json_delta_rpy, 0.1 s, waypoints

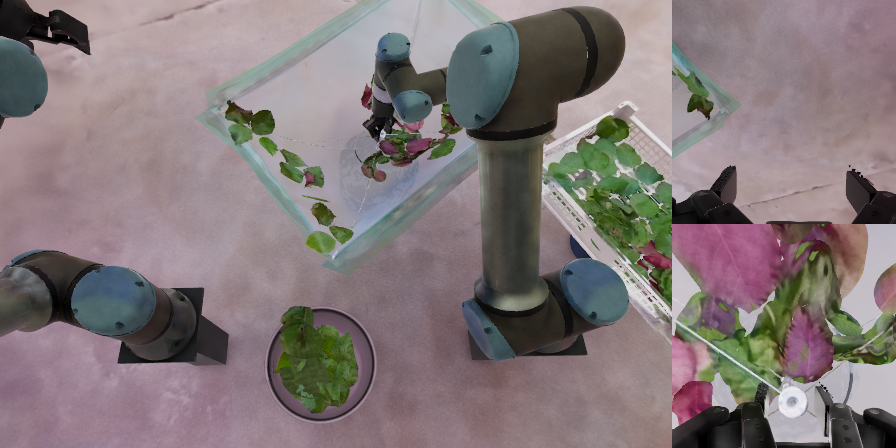R 549 -109 325, 0 0 -100, -62 79 0, 40. L 375 478 803, 46 2 -89, -3 100 0, 88. Camera -185 19 1299, 42 1 -91, -1 -100 -1

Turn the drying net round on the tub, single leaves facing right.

{"right": {"position": {"x": -0.3, "y": -0.1, "z": -0.8}, "rotation": {"roll": 0.0, "pitch": 0.1, "yaw": 0.0}, "grip": 0.00}}
